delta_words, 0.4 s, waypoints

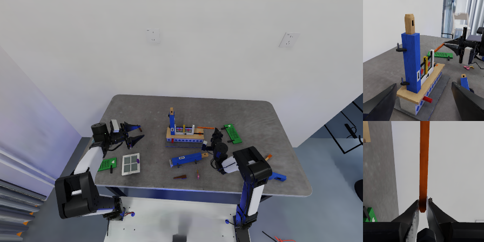R 222 745 546, 6 2 100, 2 -100 2, 8. L -209 647 461, 88 15 44, 45 -1 -89, 64. Camera 890, 1 77 64, 100 -1 0

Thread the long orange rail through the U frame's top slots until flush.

R left 10 up 7 away 3 tipaway 2 ccw 1 tipright 1 close 8 L right 0 open 1
